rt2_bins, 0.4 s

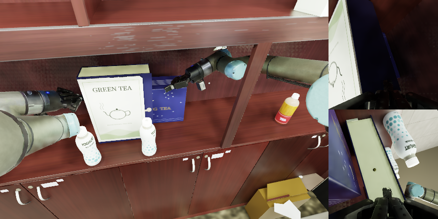R 691 102 260, -20 92 -35, -94 -7 35, 0. L 687 466 264, 66 -62 -43, 75 60 28, 1. Camera 49 247 688, 75 -15 -64, -19 -98 1

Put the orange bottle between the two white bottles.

0 129 43 116 129 113 94 138 128 128 128 128 128 128 254
